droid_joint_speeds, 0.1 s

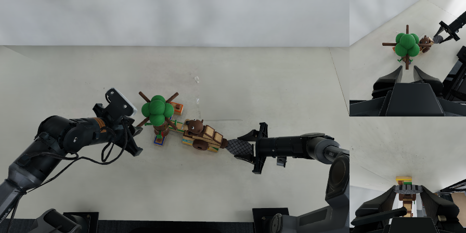R joints -17 99 -31 65 52 34, 247 -211 66, 19 68 -71, -96 27 0, 56. L joints -29 67 -54 -17 47 27, 247 113 247, 40 -43 -81, -73 -68 1, 25. Camera 2 2 849, 42 1 -91, 1 -100 0

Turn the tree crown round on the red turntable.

[0.00, 0.00, 0.00, 0.00, 0.00, 0.00, 0.46, -0.07, 0.15, 0.08, -0.02, -0.25, 0.00, 0.75]
